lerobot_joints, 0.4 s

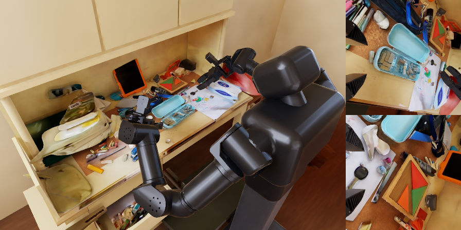R joints -44 -39 27 -88 -21 57 41, 631 -247 76, 54 47 -70, 66 -75 0, 61. L joints -25 42 -13 -111 12 51 -66, 503 174 107, 30 -74 -61, -91 -40 4, 48. Camera -212 686 930, 57 -49 -66, -65 -76 0
{"right_j1.pos": -43.7, "right_j2.pos": -39.3, "right_j3.pos": 27.2, "right_j4.pos": -88.1, "right_j5.pos": -21.5, "right_j6.pos": 57.5, "right_j7.pos": 41.0, "right_grip.pos": 65, "left_j1.pos": -24.7, "left_j2.pos": 41.7, "left_j3.pos": -12.6, "left_j4.pos": -110.8, "left_j5.pos": 11.7, "left_j6.pos": 51.1, "left_j7.pos": -65.8, "left_grip.pos": 50}

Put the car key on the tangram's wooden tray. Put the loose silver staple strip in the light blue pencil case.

{"right_j1.pos": -45.4, "right_j2.pos": -36.0, "right_j3.pos": 30.5, "right_j4.pos": -79.8, "right_j5.pos": -19.0, "right_j6.pos": 51.9, "right_j7.pos": 41.4, "right_grip.pos": 64, "left_j1.pos": -32.3, "left_j2.pos": 34.8, "left_j3.pos": -23.9, "left_j4.pos": -94.5, "left_j5.pos": 6.8, "left_j6.pos": 39.7, "left_j7.pos": -67.3, "left_grip.pos": 50}
